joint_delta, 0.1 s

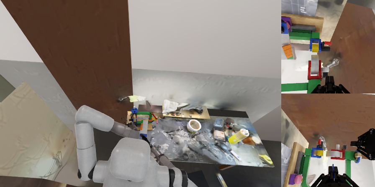R joints -27 44 -28 -126 -78 2 -7, 325 -33 151, 74 67 -5, -2 9 100, 2. L joints -137 7 125 -124 -5 34 -63, 391 61 220, 64 20 -74, -26 96 3, 0. Camera -102 -39 1193, 65 4 -76, 8 -100 2

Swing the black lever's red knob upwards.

R521479481514498488509498
